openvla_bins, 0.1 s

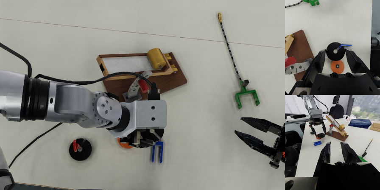R 191 61 586, -85 -40 33, 50 -81 31, 24. L 18 72 640, 57 28 77, -1 94 -34, 49. Camera 681, 0 -35 -94

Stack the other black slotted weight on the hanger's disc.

128 128 128 128 128 128 81 109 123 129 128 128 127 121
